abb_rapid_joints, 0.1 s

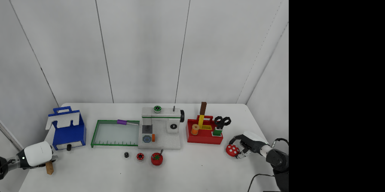R joints -19 -50 4 24 -22 -5 39, 477 -424 39, -1 71 -71, 100 0 -2, 58, tips -62 113 176, -56 194 166, -41 122 106, -59 127 97, -85 124 93. L joints -55 74 -113 33 47 -16 57, 414 461 39, 30 16 -94, 48 -88 0, 26, tips -6 129 185, -6 175 180, 5 124 115, 24 130 113, 45 130 116. Camera 9 5 828, 74 1 -67, 0 -100 -1
T_ROB_R: MoveAbsJ [-19.2,-50.0,3.8,23.8,-21.7,-5.3,39.1], vmax, fine, tool0;
T_ROB_R: g_MoveTo 58.2;
T_ROB_R: Set_thumb [-62.2,113.0,175.6];
T_ROB_R: Set_index [-55.9,194.0,166.4];
T_ROB_R: Set_middle [-40.7,121.9,105.7];
T_ROB_R: Set_ring [-58.5,127.2,97.3];
T_ROB_R: Set_little [-85.2,123.8,92.7];
T_ROB_L: MoveAbsJ [-55.2,73.7,-113.5,32.8,46.9,-16.0,56.5], vmax, fine, tool0;
T_ROB_L: g_MoveTo 26.2;
T_ROB_L: Set_thumb [-5.6,128.7,185.0];
T_ROB_L: Set_index [-5.7,175.2,179.9];
T_ROB_L: Set_middle [4.7,123.7,114.7];
T_ROB_L: Set_ring [23.5,129.7,112.8];
T_ROB_L: Set_little [44.6,130.1,116.3];

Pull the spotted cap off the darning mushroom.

T_ROB_R: MoveAbsJ [-18.6,-50.6,3.8,13.2,-20.3,0.0,44.1], vmax, fine, tool0;
T_ROB_R: g_MoveTo 11.1;
T_ROB_R: Set_index [-55.9,193.9,166.4];
T_ROB_R: Set_little [-85.2,123.8,92.6];
T_ROB_L: g_MoveTo 0.1;
T_ROB_L: Set_thumb [-5.6,128.6,185.0];
